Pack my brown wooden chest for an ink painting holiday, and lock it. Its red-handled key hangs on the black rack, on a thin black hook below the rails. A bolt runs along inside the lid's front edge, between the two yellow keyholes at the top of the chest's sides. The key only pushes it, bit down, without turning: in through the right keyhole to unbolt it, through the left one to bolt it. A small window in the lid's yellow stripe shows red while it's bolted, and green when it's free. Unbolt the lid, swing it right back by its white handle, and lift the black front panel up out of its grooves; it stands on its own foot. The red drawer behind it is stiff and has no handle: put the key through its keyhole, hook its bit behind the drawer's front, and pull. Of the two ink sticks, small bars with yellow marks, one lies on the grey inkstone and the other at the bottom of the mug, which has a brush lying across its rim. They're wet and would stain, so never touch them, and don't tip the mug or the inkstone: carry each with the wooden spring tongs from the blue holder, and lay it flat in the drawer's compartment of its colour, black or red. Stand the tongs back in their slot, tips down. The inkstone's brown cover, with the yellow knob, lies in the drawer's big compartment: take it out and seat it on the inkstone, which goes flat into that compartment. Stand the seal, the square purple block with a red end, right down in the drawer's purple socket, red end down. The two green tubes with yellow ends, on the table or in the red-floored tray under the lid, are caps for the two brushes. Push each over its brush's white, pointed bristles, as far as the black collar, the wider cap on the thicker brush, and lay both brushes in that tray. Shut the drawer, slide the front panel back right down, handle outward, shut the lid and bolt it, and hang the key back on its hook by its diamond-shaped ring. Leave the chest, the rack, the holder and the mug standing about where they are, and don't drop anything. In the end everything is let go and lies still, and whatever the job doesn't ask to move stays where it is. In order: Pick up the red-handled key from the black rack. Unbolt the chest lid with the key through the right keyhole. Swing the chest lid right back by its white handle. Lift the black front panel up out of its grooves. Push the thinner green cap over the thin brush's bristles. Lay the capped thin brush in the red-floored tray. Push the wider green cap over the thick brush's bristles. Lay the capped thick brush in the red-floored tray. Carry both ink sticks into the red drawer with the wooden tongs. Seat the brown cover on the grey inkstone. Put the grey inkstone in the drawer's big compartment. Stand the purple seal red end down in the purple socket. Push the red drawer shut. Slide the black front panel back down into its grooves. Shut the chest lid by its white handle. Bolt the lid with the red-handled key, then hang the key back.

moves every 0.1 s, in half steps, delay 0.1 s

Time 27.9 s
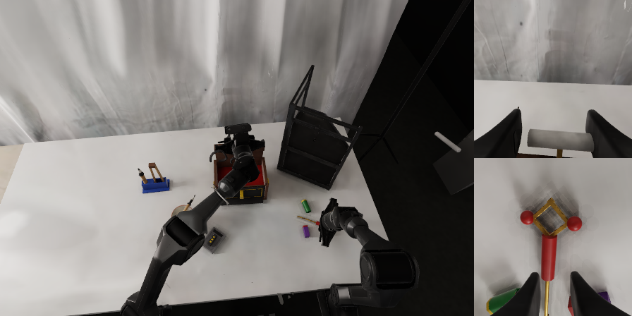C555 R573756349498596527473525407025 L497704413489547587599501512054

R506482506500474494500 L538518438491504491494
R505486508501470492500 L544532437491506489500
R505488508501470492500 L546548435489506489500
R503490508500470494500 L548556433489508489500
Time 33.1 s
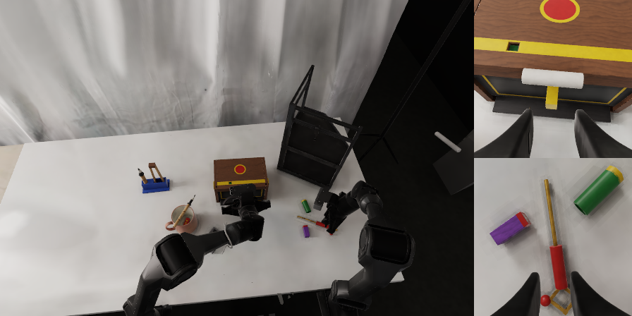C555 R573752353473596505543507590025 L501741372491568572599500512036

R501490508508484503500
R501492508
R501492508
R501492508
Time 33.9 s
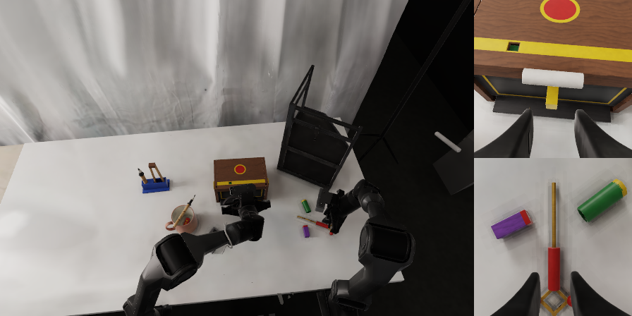C555 R573751354472596505536505593025 L501741372491568572599500512036

hold
hold
R494520502500502500500 L495518514500502500500
R488540503 L494532526500506500500
R484552501 L494538532500508500500
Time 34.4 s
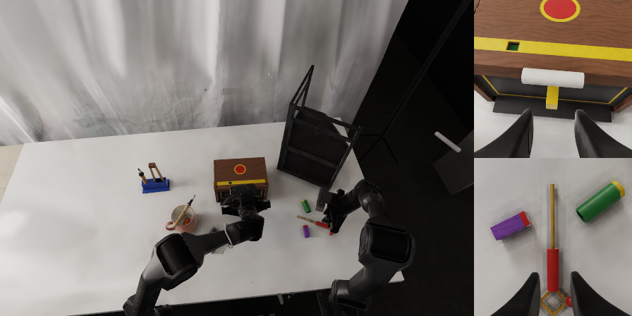C555 R573752355471596506537505593025 L501742373492568573599500511036

R486544499 L494530524500506500500
R488540499498502500500 L495528518498506500500
R488538497 L497526516498506498500
R490538497 L497526516498506498500
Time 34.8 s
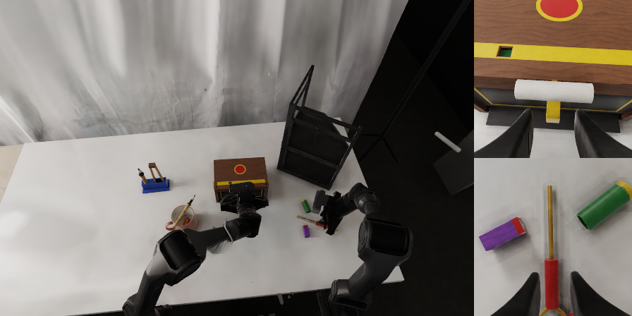C555 R571758355471596507538505592025 L500746377493568573600501508036

R490534495 L497524514
R492530495 L497522510498506500500
R492528495 L497520508
R492528495498502500500 L497520508
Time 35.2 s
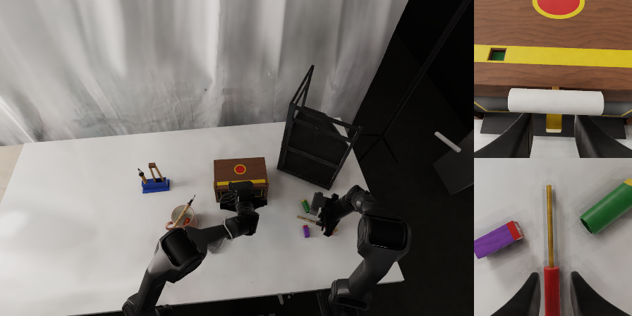C555 R570761356471596507538505592025 L500749379495568573600501506036

R492528495 L497520508500504500500
R492524493 L498516506
R494518494 L498512502
R494514494 L496510500
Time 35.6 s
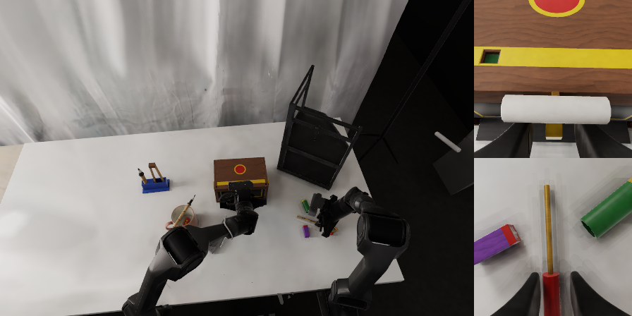C555 R570764356471595508540505592025 L500750380496568573600501505036

R497512492 L496508498
R497512492 L496508498
R498510494 L498508498
R498506496 L498506498
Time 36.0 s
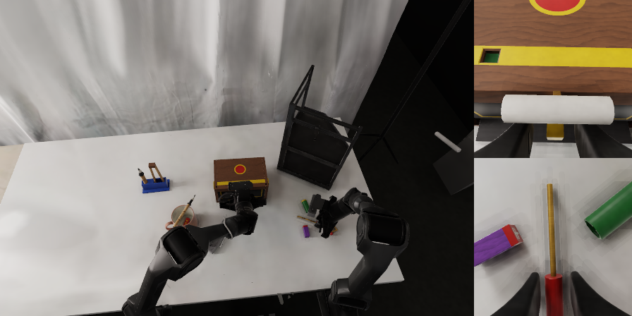C555 R569765355471596507539505592025 L500751380496568573600501505036

hold
hold
hold
hold
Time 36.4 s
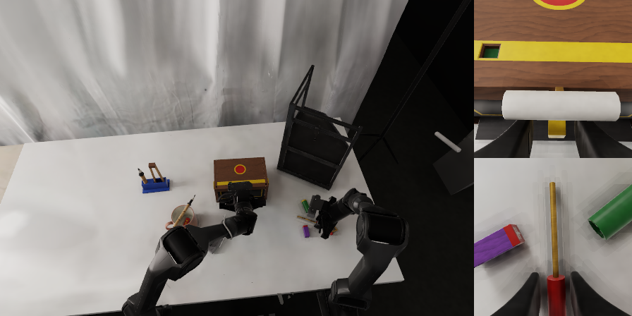C555 R569765355471596506539506592025 L499752380496568573600501505036

hold
R500500500500500500474 L500498500500500500464
R500500500500500500474 L500500500500500500464
R500500500500500500487 L500500500500500500479
R500500500500500500487 L498498500500500500489
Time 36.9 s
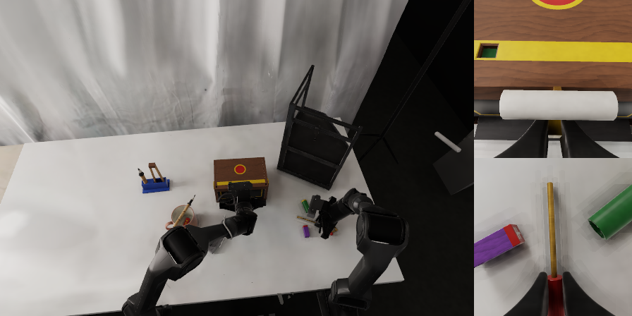C555 R569765355471596506539506592013 L500752380497568573600500504012

R500500500500500500487 L498498500500500500489
L498500500500500500489
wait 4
L500498500500500500529
L500498500500500500529
L500498502500500500521
hold
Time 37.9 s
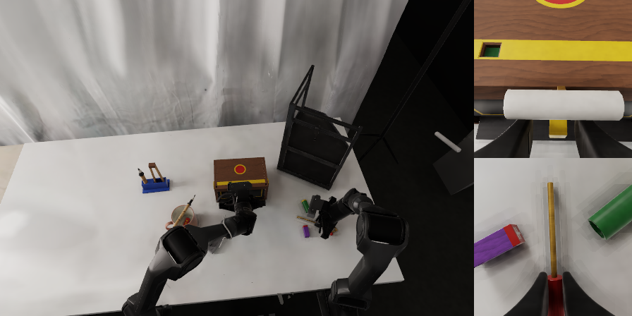C555 R569765355471596506539506592013 L499752380496569573600501504039

L504498500
L504498500
L504498500
L504478476
L503456452
L479432426500500500513
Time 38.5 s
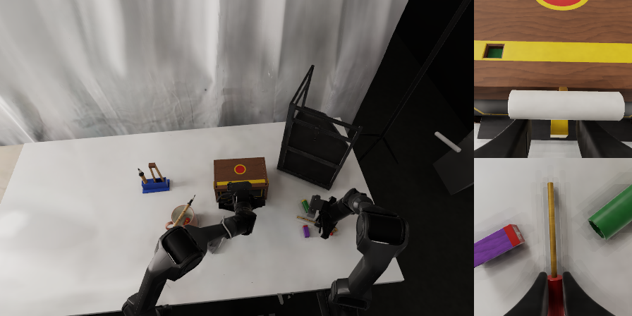C555 R569765355471596506539505592013 L499749378497569573600500505039

L456420411500500502513
L481406447506498502522
L519396485510496503517
L528428504508498503508
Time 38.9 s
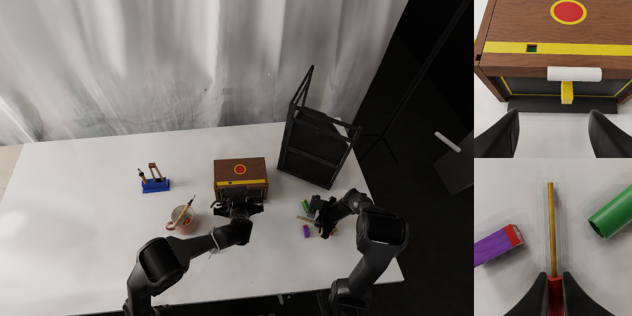C555 R569765355471596506539505592013 L497734369497566575600499505066

L518460503
L504488498
L500496498
L502496498
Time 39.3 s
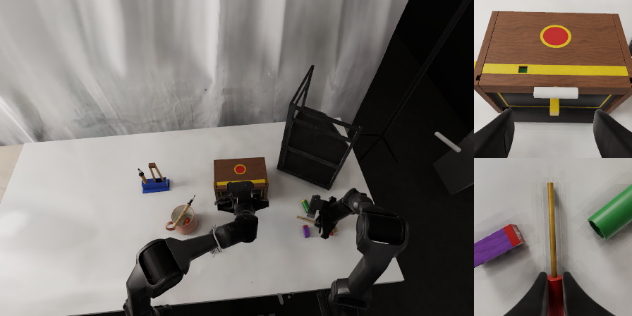C555 R569765355471596507539505592013 L499729369497565576600500505067

L502498498
hold
hold
hold
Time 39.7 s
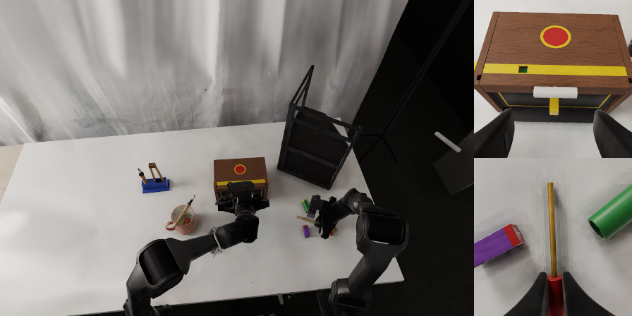C555 R569765355471596507539505592013 L500729369496565576600500505067

hold
L499512518
L500524532
L499532540
L500528534
L502524528
L504520526
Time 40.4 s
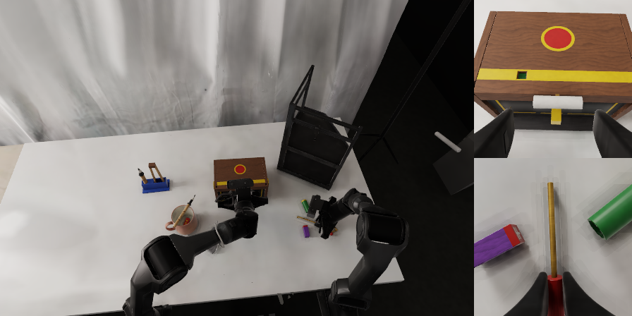C555 R569765355471596507539505592013 L499733374495565576600501505067

L504520524
L502520524
L503518522
L503518520
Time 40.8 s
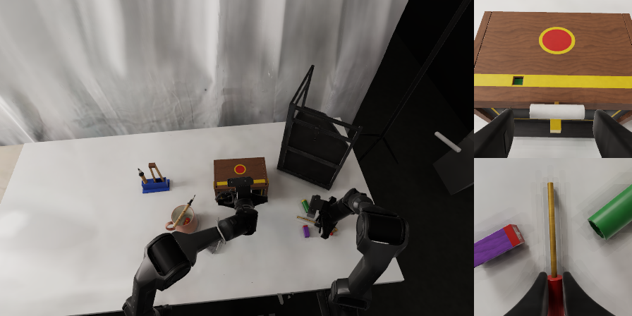C555 R569765355471596507539505592013 L499735377496565576600501505067

L503516520
L503516518
L503512514
L503510510
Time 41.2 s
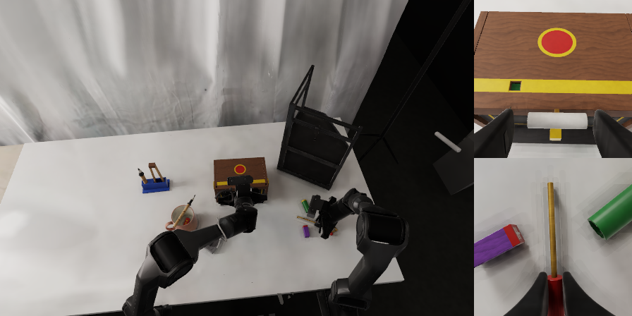C555 R569765355471596507539505592013 L499737379496565576600501505067

L504508506
L502506506
L502506506
L502506506
L502506504
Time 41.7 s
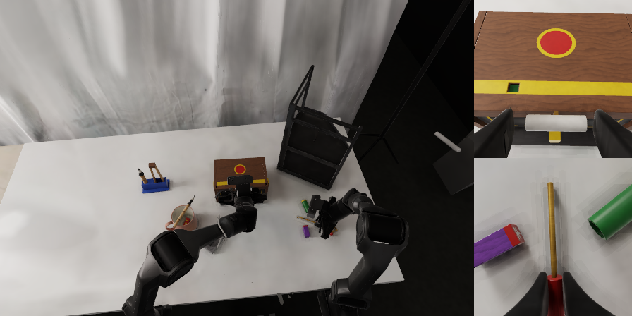C555 R569765355471596507539505592013 L500737380496565576600500505067

L502504502
hold
hold
hold
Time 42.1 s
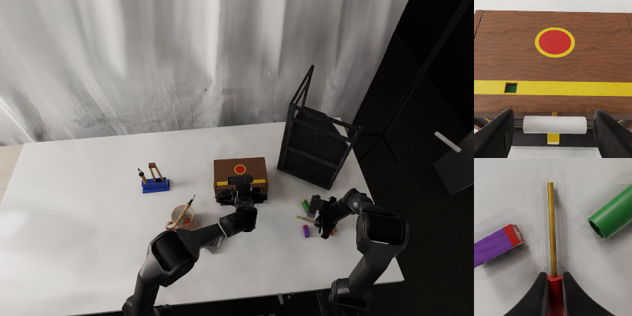C555 R569765355471596507539505592013 L500737380497565576600500504067

L500500500502500498474
L500500500502500498474
L498502500500500500486
L498502498500500500495
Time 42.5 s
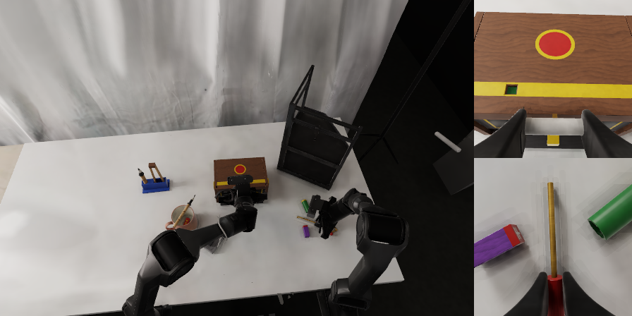C555 R569765355471596507539505592013 L500737380497565576600499505046

L498502498500500500495
L498502498500500500495
L498502498500500500505
hold
hold
